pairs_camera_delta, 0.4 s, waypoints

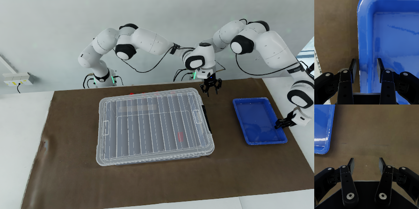R 370 -70 1167, 30 79 54, -95 27 12, 55. L 774 143 1101, -11 53 84, -99 -2 -12, 38. Camera 1036, 0 -54 -84

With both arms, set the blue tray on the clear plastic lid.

R: position x=+0 y=+0 z=+0 grip=-1 | L: position x=-2 y=+3 z=+2 rotation rx=-0.7 ry=-0.5 rz=+0.3 grip=-38
